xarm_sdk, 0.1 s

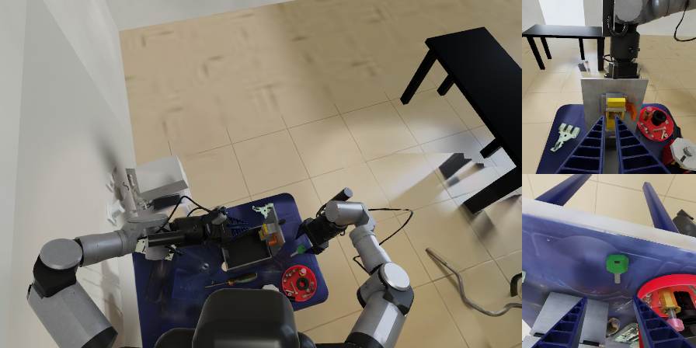R 401 -206 64, -9 35 -93, -86 -51 -11, 56. L 403 -3 272, 24 -92 -32, -96 -28 7, 14. Camera 73 -40 1272, 46 0 -89, 1 -100 1
right.set_servo_cartesian([400.6, -205.6, 63.6, -173.3, 20.0, -57.1])
right.set_gripper_position(458)
left.set_servo_cartesian([402.6, -3.3, 272.2, 168.4, -70.9, -63.0])
left.set_gripper_position(114)

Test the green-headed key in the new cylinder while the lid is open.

right.set_servo_cartesian([398.4, -213.5, 49.2, -175.7, 17.9, -57.0])
left.set_servo_cartesian([380.2, -26.8, 310.5, 160.5, -72.3, -55.8])
left.set_gripper_position(113)
